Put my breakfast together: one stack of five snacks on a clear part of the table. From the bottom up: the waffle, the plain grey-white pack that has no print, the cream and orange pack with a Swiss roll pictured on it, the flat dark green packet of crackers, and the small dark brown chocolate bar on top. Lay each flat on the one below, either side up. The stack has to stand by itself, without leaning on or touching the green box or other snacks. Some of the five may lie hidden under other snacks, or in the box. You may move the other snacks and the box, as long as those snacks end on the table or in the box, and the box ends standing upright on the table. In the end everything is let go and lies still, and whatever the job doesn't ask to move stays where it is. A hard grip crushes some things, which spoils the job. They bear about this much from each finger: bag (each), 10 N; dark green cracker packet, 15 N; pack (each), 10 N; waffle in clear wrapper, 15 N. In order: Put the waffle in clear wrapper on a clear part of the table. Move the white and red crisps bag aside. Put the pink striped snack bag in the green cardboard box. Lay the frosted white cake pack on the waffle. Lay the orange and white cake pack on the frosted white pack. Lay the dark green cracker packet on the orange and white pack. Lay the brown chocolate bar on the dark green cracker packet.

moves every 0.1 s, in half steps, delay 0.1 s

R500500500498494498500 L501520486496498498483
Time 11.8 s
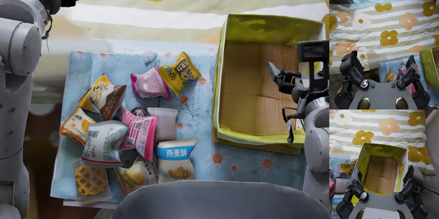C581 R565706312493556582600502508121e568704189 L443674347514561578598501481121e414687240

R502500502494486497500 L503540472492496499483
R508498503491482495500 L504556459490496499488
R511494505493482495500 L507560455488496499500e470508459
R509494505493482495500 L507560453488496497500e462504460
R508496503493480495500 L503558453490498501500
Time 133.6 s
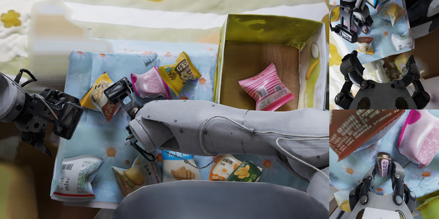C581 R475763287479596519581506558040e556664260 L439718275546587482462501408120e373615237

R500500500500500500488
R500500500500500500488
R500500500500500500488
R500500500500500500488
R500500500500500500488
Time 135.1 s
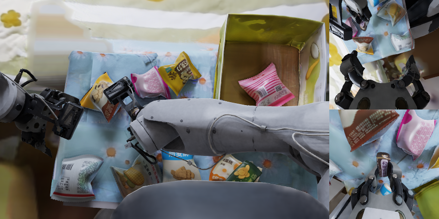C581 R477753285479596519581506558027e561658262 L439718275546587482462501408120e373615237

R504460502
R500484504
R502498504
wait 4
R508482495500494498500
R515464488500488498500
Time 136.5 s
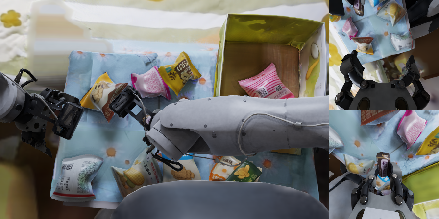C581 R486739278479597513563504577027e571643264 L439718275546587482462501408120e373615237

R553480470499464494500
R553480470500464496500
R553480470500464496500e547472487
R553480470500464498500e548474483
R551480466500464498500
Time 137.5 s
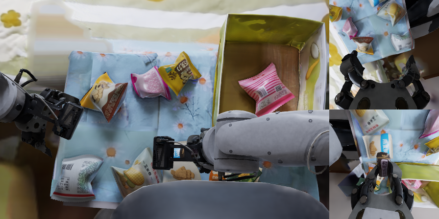C581 R511730260480598497501503600027e592625257 L439718275546587482462501408120e373615237

R551480468500466502500
R551480468500464502500
R551480466498466502500
R549480469498466504500
R549480469498466504500
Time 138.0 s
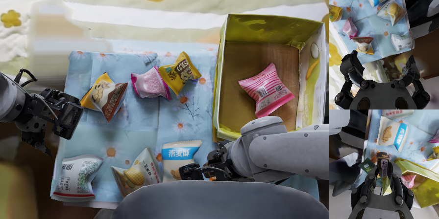C581 R524725251480597489468504595027e603621248 L439718275546587482462501408120e373615237

R547482469498468504500
R541486472498472504500e547510449
R530490479500480504500e538512458
R517506486500490504500
R511518489498492502500
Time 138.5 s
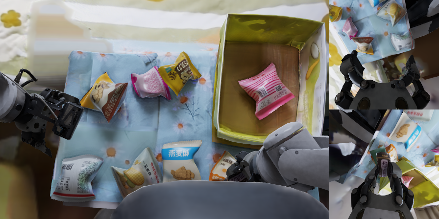C581 R534721245480597484445502584027e613621238 L439718275546587482462501408120e373615237

R511522489496494502500
R509518491498496502500
R505516493
R501516494e491498511
R500516496e488496515
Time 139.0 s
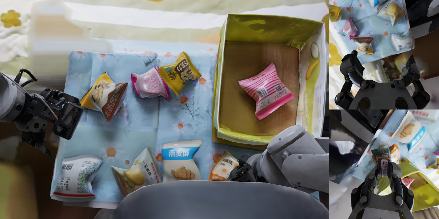C581 R536725244479596483442502581027e615623237 L439718275546587482462501408120e373615237

R502516500
R500512500
R500508496
R500504496
hold
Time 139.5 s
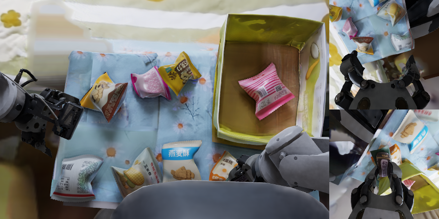C581 R536728244480596483442502581027e613623239 L439718275546587482462501408120e373615237

hold
R500502498498500500520
R500502498498500500520
R500500498500498498514
hold
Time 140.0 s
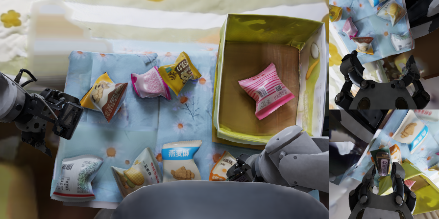C581 R536728243480596483442502581045e613623239 L439718275546587482462501408120e373615237

hold
hold
hold
R500484502
R500470502
R505446510500500504500
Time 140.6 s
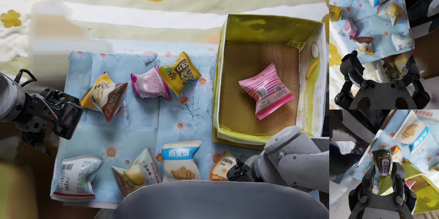C581 R536726243480596482441503581045e614622238 L439718275546587482462501408120e373615237

R511432513498502504500
R527442531497504510500
R543458546496502517500
R548470551494504517500
R532482535495506511500e511486473
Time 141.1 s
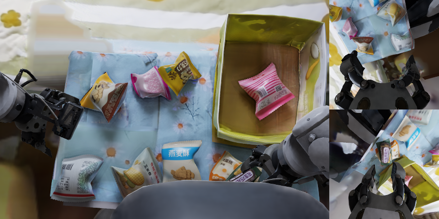C581 R542714247473593477440502580045e620619227 L439718275546587482462501408120e373615237

R529488527497504508500
R529488523497502508500
R531488527497502506500e488460499
R524490522496500504500e488466503
R520492520498500502500
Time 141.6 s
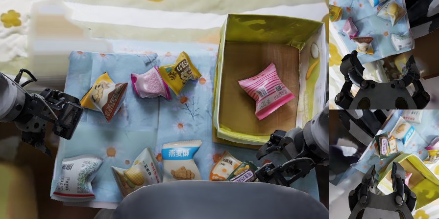C581 R549710253464589473441501581045e620613223 L439718275546587482462501408120e373615237

R516494514498502502500
R513494511498502504500
R513496511e486472505
R513496511498500502500e483466510
R515496510498498500500
